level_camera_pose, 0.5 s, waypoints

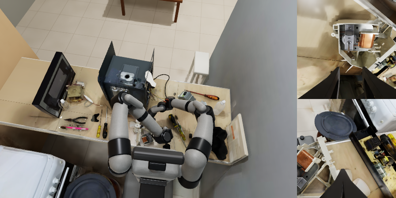R -26 1123 387, -56 59 -58, -83 -34 45, 0. L 60 1132 336, -44 88 20, -84 -33 -43, 30. Camera 1242, 2 89 46, 100 -2 0
R493781347444559442417466545000 L515783334456588520416467457030

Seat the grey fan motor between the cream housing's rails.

R493781347444559441417466544030 L515783334456588520416467458030
